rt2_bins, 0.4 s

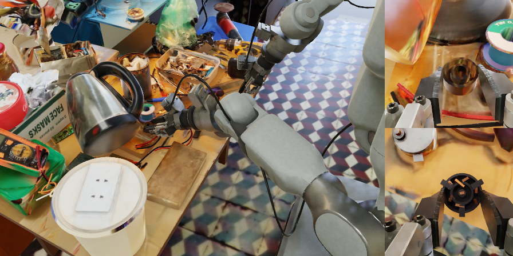R 364 -112 44, 37 16 -91, 38 -93 0, 34. L 545 136 51, 84 3 -54, 4 -100 0, 31. Camera 115 689 739, 33 -62 -71, -89 -46 0

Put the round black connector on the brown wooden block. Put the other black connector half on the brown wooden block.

0 129 128 131 128 128 128 255 127 127 130 128 128 128 255
